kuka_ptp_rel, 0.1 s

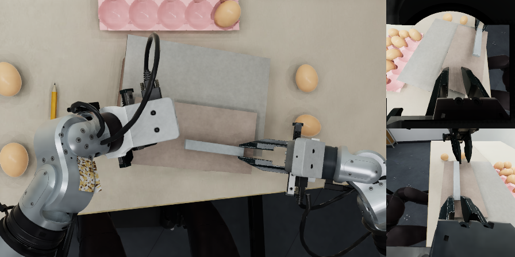R joints -37 -58 27 -8 42 21 55, 273 -69 108, 11 85 -52, 99 -13 -1, 14. L joints -53 51 -26 1 -23 43 -68, 319 64 107, 15 -76 -64, -98 -21 2, 25. Camera 305 200 699, 1 -30 -95, 0 -95 30

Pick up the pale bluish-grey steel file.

R: PTP_REL {A1 -3.35, A2 1.24, A3 1.61, A4 1.36, A5 -1.04, A6 2.13, A7 0.37}
R: GRIP(0.0)
L: PTP_REL {A1 -1.07, A2 -0.34, A3 -0.79, A4 1.99, A5 0.49, A6 -1.98, A7 -1.81}
L: GRIP(32.8)
